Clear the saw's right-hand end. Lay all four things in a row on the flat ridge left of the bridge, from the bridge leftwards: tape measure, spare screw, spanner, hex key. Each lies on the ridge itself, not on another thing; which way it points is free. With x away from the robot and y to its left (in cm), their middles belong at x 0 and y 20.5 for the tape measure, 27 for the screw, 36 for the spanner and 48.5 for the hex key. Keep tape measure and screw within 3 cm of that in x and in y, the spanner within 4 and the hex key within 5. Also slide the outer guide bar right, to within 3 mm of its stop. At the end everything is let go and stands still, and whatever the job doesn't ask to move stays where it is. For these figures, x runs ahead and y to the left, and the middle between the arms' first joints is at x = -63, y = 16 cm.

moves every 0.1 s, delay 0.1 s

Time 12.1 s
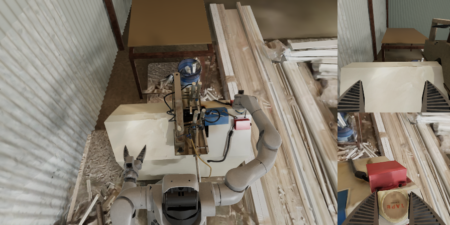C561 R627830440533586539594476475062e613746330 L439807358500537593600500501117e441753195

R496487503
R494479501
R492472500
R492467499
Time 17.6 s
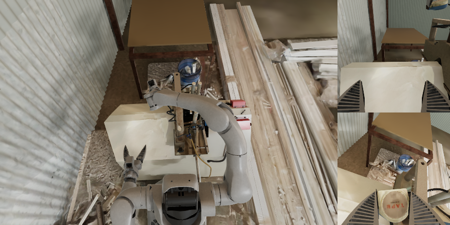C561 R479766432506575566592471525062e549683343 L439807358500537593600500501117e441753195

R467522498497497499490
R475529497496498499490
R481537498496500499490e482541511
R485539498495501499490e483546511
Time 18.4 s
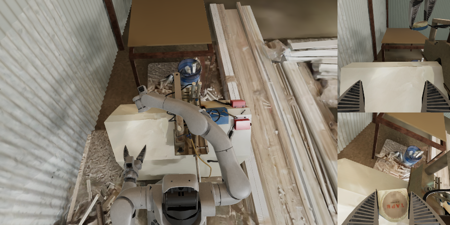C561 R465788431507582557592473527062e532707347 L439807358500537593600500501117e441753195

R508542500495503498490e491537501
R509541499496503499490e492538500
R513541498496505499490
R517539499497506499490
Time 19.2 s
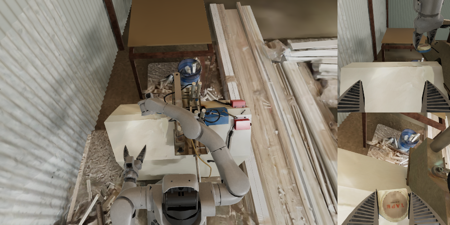C561 R476816432517585549595472516062e530725348 L439807358500537593600500501117e441753195

R515520500500504499490
R511518500500503500490
R511519500
R510518501500502499490
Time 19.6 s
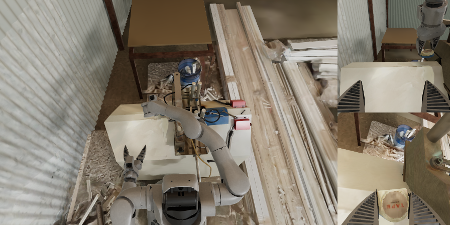C561 R481823432520586548595472511062e532728349 L439807358500537593600500501117e441753195

R508515502e500514499
R506512501
R505512500
R504509502
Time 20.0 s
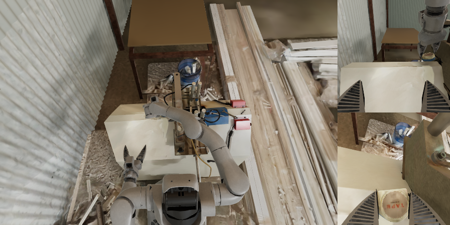C561 R484827432521585547595471510062e533731349 L439807358500537593600500501117e441753195

R504508502
R504508502
R503507502e499510498
R503507503e499511498
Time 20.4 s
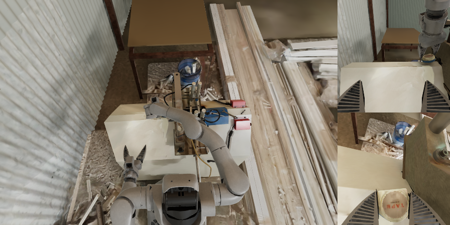C561 R484829433521585548595471510062e533733349 L439807358500537593600500501117e441753195

R504509501
R504507500
R502504500500501500521
R502503500500501500521
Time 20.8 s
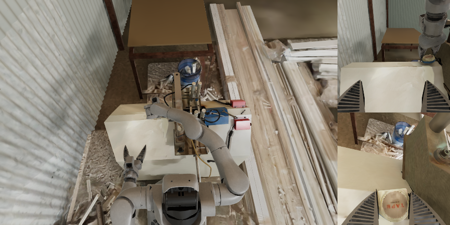C561 R485831433521585548595471509062e533735348 L439807358500537593600500501117e441753195

R501503500500500500520
R500503499500500500505
R500503499
R501503500
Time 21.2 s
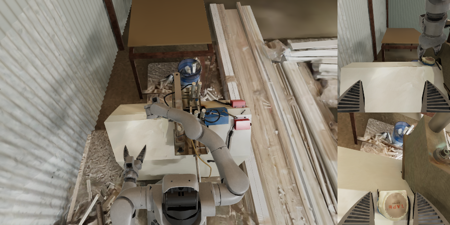C561 R485831433521585548595471509081e533735348 L439807358500537593600500501117e441753195

R501502500
hold
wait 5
R496490498
R493481496
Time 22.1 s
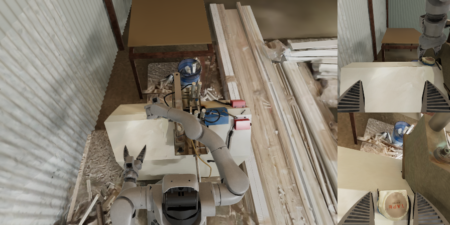C561 R485831433522585547595471509081e533734348 L439807358500537593600500501117e441753195

R482466498500496501500
R476457500500494501500
R469455499500492501500
R465454500501490502500
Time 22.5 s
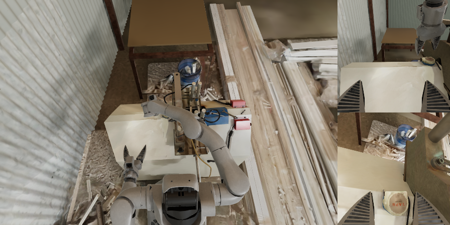C561 R479820432519586548595471514081e532727348 L439807358500537593600500501117e441753195

R468452499504491502490
R475447501507492502490e510464503
R483443501511494502479e519455504
R492442502513496502485
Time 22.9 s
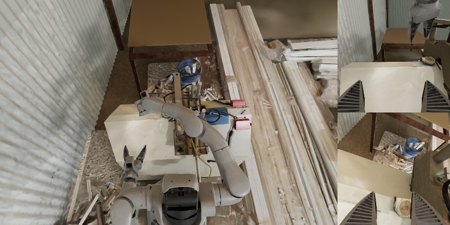C561 R467802431510583555593473524066e531715348 L439807358500537593600500501117e441753195

R498439501514498502477
R505439501515499503484
R524449500513502503483
R539458500511504504491
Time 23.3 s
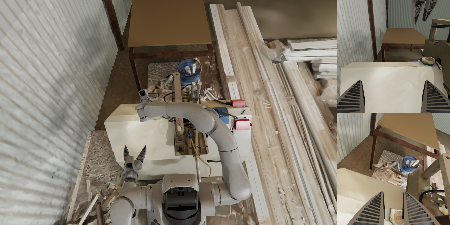C561 R467782430505572569594472522035e541696347 L439807358500537593600500501117e441753195

R541471501507505504493
R539481502504505503500
R536487502503504503500e524477490
R535490501503504503500e523479489
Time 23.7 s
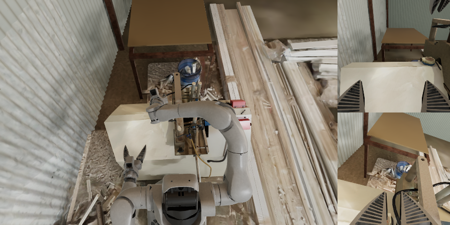C561 R483773430506566574596476514026e554684345 L439807358500537593600500501117e441753195

R535492499502505503500
R534495499500505503500
R535495500500504503500
R536495501501504504500
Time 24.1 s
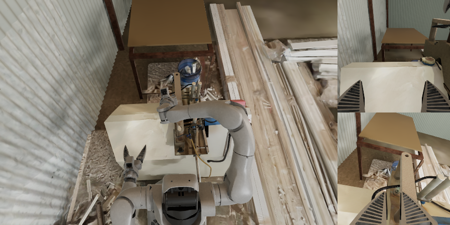C561 R497773430508566575597479508026e564679342 L439807358500537593600500501117e441753195

R534495501501504503500
R534495501501505503500e521489488
R535495501501505503500e522489487
R534495499501505503500
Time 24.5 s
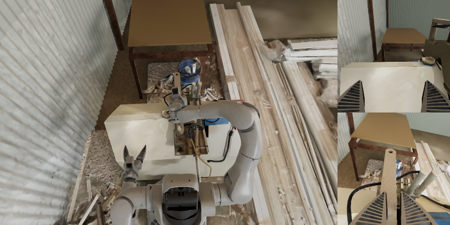C561 R512773431510566575598483502026e575677339 L439807358500537593600500501117e441753195

R534496500501504504500
R534495501501504504500
R533495501500505503500
R533497501500505503500
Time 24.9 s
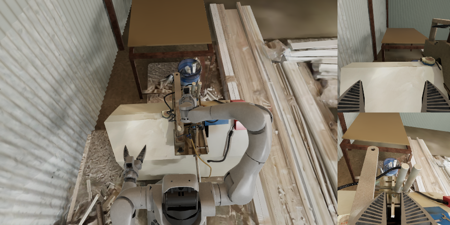C561 R526773431512567574599487496026e585675335 L439807358500537593600500501117e441753195

R535499501500505503500
R533499500500505503500
R532500501500505503500
R533502501500505503500
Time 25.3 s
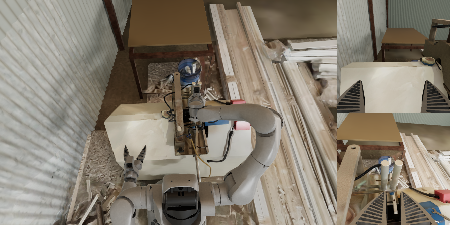C561 R541775431514568572599491489026e594676331 L439807358500537593600500501117e441753195

R532502501500505503500
R532503501499506504500
R532505502498506504500
R532506502498506503500
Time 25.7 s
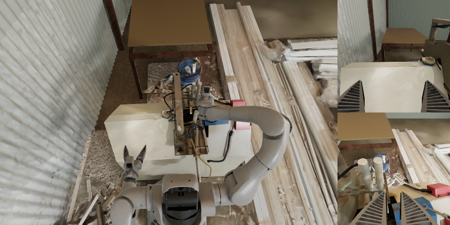C561 R554779431517570569598495481026e602678327 L439807358500537593600500501117e441753195

R532508501498506503500
R532509501497506503500
R531509501497506503500
R530511501497507503500
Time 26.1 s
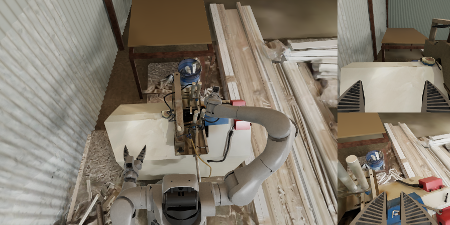C561 R568783432520574565596498473026e607682324 L439807358500537593600500501117e441753195

R531514500496507503500
R530517499496507503500e515519496
R530519498495507504500e516523497
R530521499495507504500
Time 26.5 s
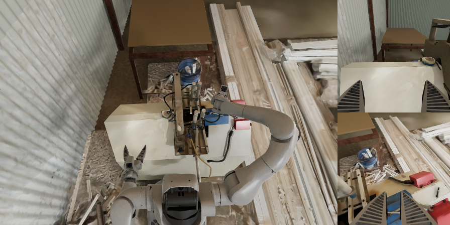C561 R581789432523578559593500464026e612687323 L439807358500537593600500501117e441753195

R529519499496507503500
R528521497495508504500
R529521498494508504500e509521501
R529520498495507503500e509523501
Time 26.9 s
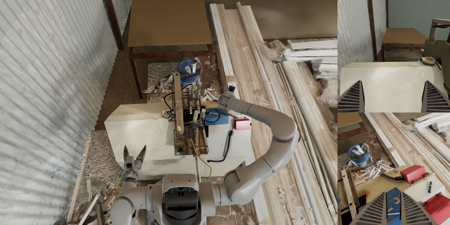C561 R592796433525582552589502455026e615693323 L439807358500537593600500501117e441753195

R530522497495507503500
R530520499495507503500
R527518500495507504500
R526519499495507504500e503519504
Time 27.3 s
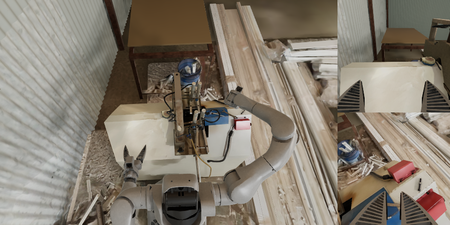C561 R606804433527586543584501446026e617700324 L439807358500537593600500501117e441753195

R527520499495507504500e503522505
R530523496495507504500
R528522497495507504500
R527520499495507504500
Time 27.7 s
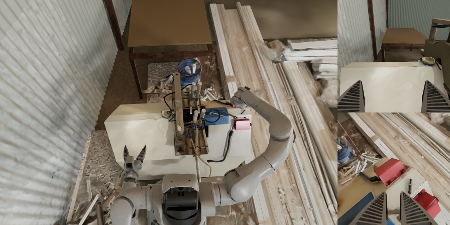C561 R618812433527590535578502438026e617707326 L439807358500537593600500501117e441753195

R525519499495507503500
R522521500496506503500e496527511
R516521501497504503500e496530509
R520525493496504502500
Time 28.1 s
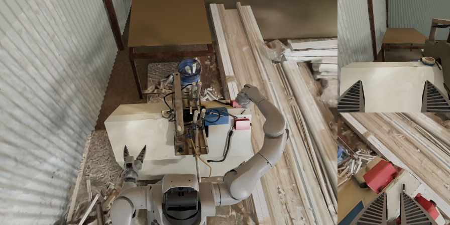C561 R627819435525592529572502431026e615714330 L439807358500537593600500501117e441753195

R515519495496503501500
R506511500498502501500
R500509501e498515503
R497509501e499516501
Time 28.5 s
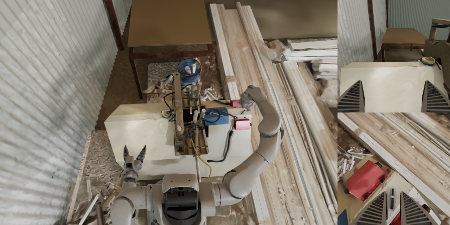C561 R634825434526593525569500428026e613721333 L439807358500537593600500501117e441753195

R504513495
R502509497
R500505501499500501500
R499504502
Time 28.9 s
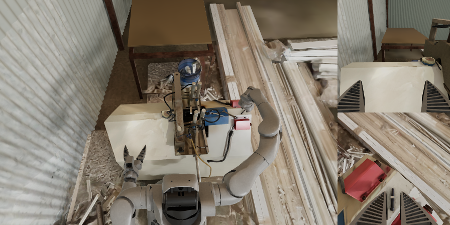C561 R635829433526594524569499427026e613725333 L439807358500537593600500501117e441753195

R497505502
R495505502e499510500
R495503502e500510499
R501505495
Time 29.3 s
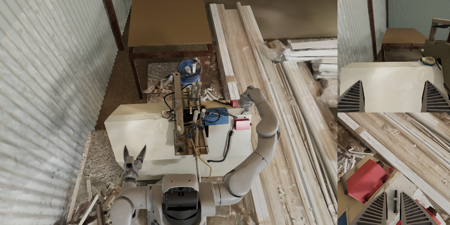C561 R634830435525594524569500428026e612728334 L439807358500537593600500501117e441753195

R500502497
hold
R498499501
R498498501
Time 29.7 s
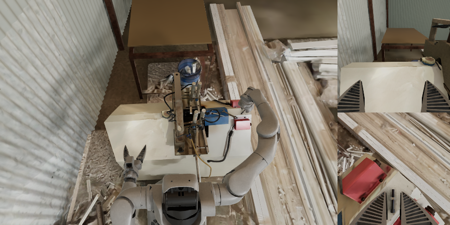C561 R635831434525594523569500427026e612729334 L439807358500537593600500501117e441753195

hold
hold
hold
R501503501
R502507501
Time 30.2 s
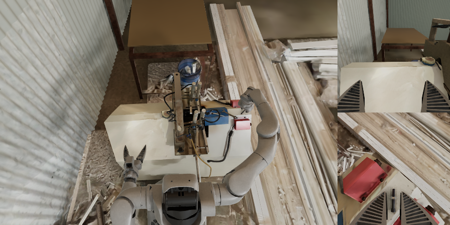C561 R635831434525594523569500428026e612729334 L439807358500537593600500501117e441753195

R500509501
R499507501
R499505501500500500495
R500504500500500500495
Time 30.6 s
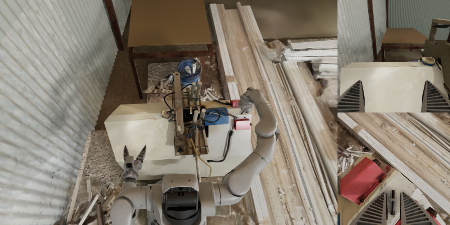C561 R635834434525594523569499427025e611731335 L439807358500537593600500501117e441753195

R499503501
R500502501e501507498
R500502501e501507498
R503507495
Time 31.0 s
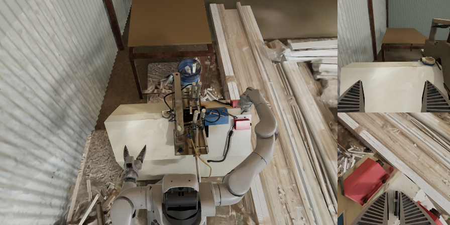C561 R634834436525594524569500428021e611732335 L439807358500537593600500501117e441753195

R501503497500500500495
R500501499500500500495
R501499501500500500495
R500499502501500500495
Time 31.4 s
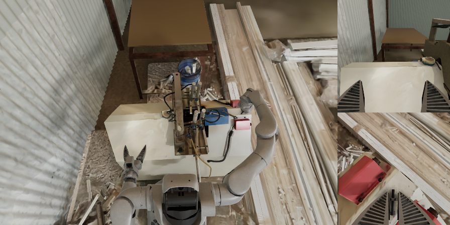C561 R635835434525594523569499428016e611733334 L439807358500537593600500501117e441753195

R498501501500500501495
R501499501500500500495
R499500500500500500495
R498501500500500501495
